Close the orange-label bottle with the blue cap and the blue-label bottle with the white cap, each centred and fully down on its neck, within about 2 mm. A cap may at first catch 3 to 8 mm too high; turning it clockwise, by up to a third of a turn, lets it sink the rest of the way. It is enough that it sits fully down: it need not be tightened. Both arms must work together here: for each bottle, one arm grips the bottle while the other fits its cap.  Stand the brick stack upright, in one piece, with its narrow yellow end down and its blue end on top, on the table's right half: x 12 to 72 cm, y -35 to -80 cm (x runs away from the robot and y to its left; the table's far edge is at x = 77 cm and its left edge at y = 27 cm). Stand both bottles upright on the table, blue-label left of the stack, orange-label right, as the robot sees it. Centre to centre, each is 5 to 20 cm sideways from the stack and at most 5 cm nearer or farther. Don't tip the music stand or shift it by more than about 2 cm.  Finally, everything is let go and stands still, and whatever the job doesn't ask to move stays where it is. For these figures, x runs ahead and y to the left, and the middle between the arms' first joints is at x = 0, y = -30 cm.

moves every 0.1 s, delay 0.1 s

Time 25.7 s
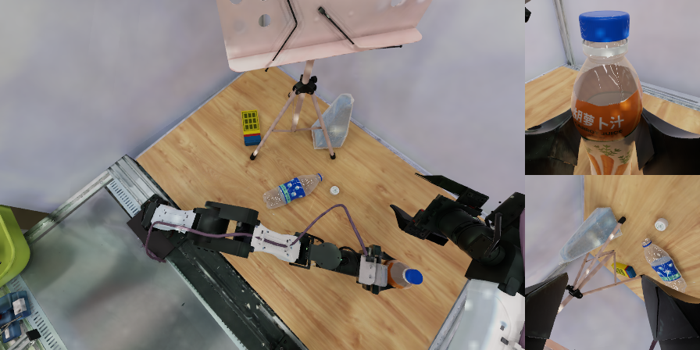C571 R593628281510576564463562431085 L590647233595476478477501403052

R490499509502499504500 L500526494
R490500508502499504500 L499520494
R490500508501499504500 L499516494
R490500508501499504500 L499516494
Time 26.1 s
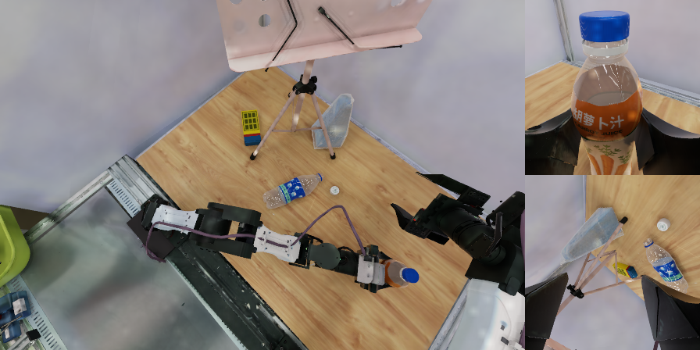C571 R593627281511576564463563432085 L590650233595477478478500402052

R490500508501499504500 L499516494
R490500508501499504500 L499516494
R489500508501499504500 L499516494
R490500507501499503500 L499516494
R492500505501499503500 L499516494
R493500504501499503500 L499516494
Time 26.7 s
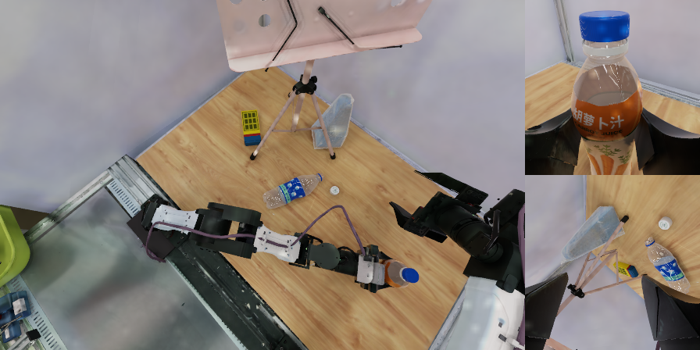C571 R593627282510576564462563432085 L590650233595477478478500402052

R493500504501499503500 L499513494
R493500504 L499508495
R494500504 L499502496
R494500504 L499501497
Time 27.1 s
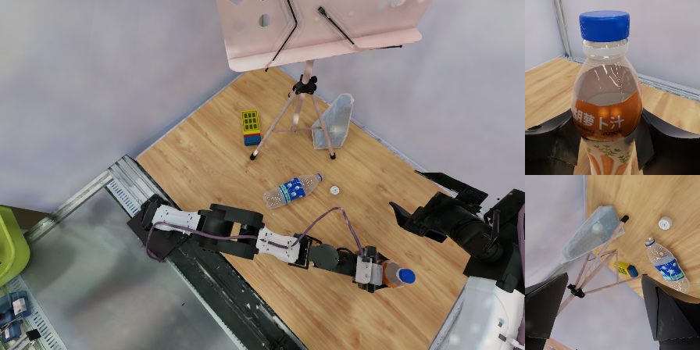C571 R593627282510576564462563432085 L590654232595478478477500403052

R494500504 L499501497
R493500504 L499501497
R493500504 L499501497
R494500504 L499501497
R494500504 L499501497
R494500504 L499502498
R494500504
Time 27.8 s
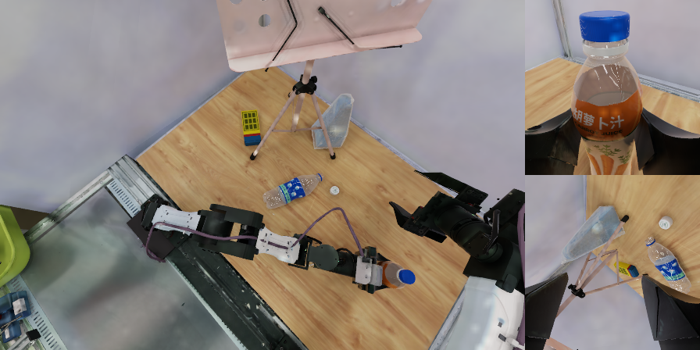C571 R593627282510576564462563432085 L590654231595478478477500403052

R494500504
R494500503
R495499502
R497499501
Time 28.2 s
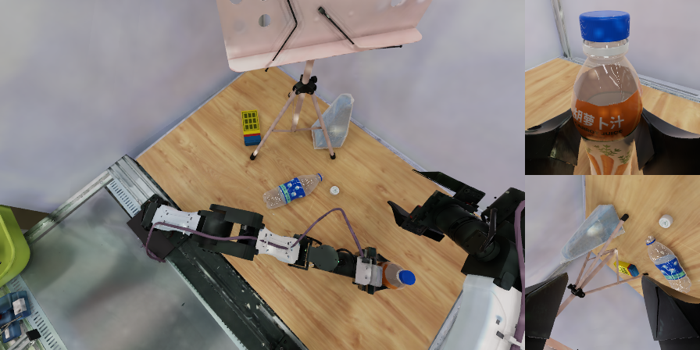C571 R592628283509576564461562432085 L590654231595478477477500403052

R497499501 L500502501
R497499501 L500502501
R497499502 L500502501
R495499502
R495499503502499502500 L500502501
R495499503 L500502501
R496499502 L500502501
R497500501
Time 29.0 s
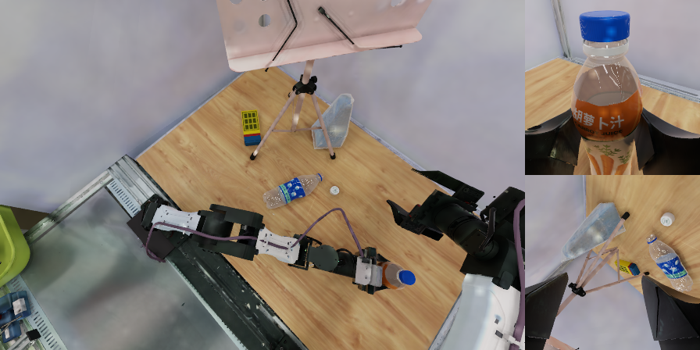C571 R591628284508575565461563432085 L590654231595478477477500403052

R497500501
R497501500
R497501500
R497501500
R497501500
R497501500
R497501500
R497502500
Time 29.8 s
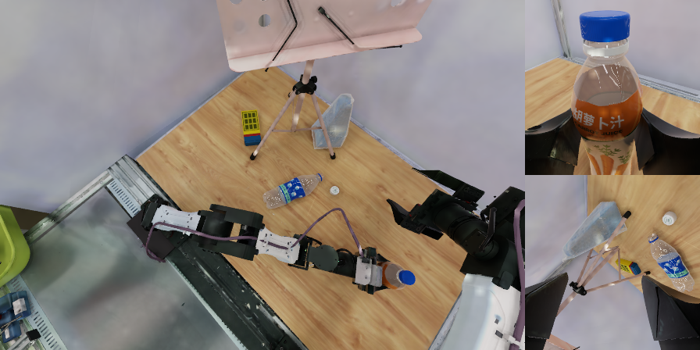C571 R591627284508575566461563433085 L590654231595478477477500403052

R497502499
R497502499
R497502499
R497502499
R497502499
R497502499
R497502499
R497502499
R497502499
R498502499
R498502499
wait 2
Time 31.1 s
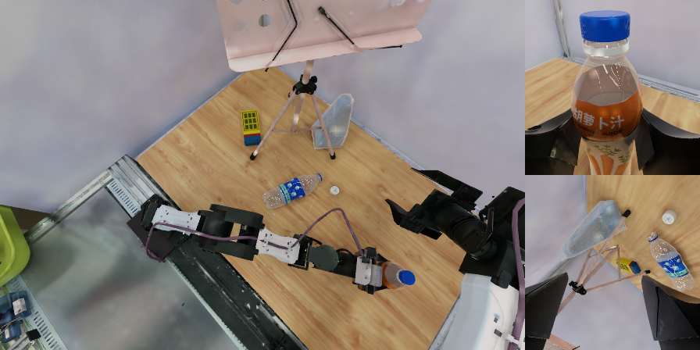C571 R591628284507575566461563433085 L590654231595478477477500403052

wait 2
L500501500500500500535
L500500500500500500535
R499498499 L500501500500500500533
R500498499
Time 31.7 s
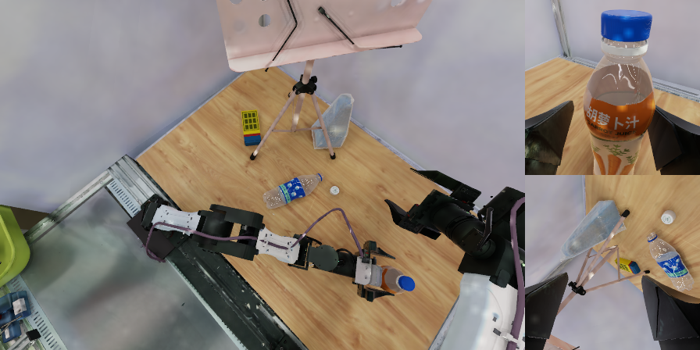C571 R591628284507575566461562433085 L589654231595478477477500403084

R500497499
R500496499
R500496499
R500496499 L491498502500500501500
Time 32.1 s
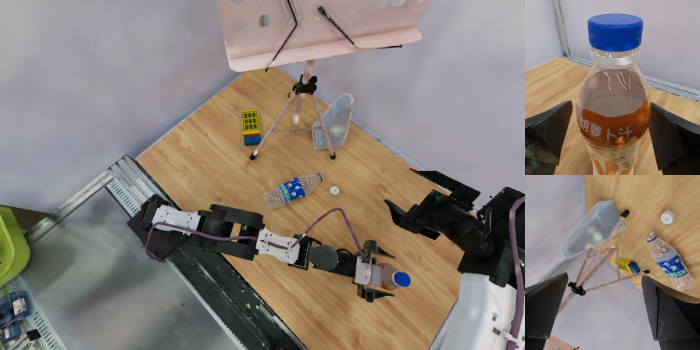C571 R591629284507575565461562432085 L589654231595478477477500403086

R500496499 L482496504501500503500
R500496499 L460489509502500508500
R500496499 L445466513502500508500
R500496499 L443444525500497512500
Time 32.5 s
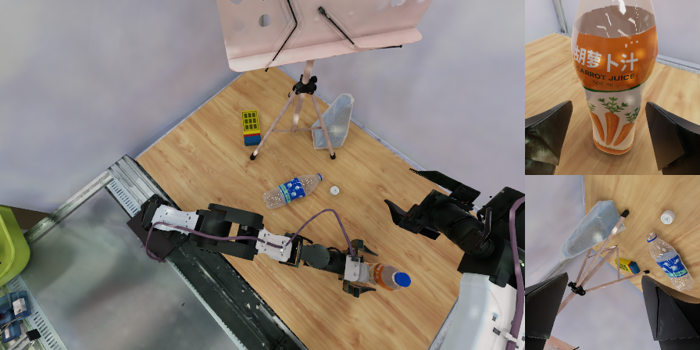C571 R591629284507575565461562432085 L578667234597495477477500403086

R500496499 L450437535499495516500
R500497499 L462458544498492523500
R500497500 L468491552498489532500
R500497499 L471519555498488538500
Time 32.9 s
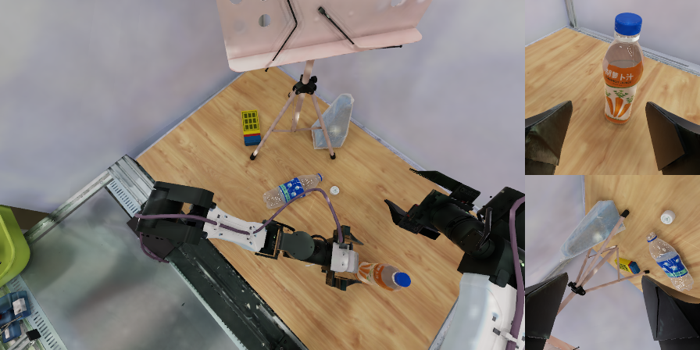C571 R591629284507575565461562432085 L567646242598502480480496402086

R500497500 L468533553498488542500
R500497500 L466526550497489542500
R500497499 L467508550496490538500
R497502500498501501500 L468493549494491534500
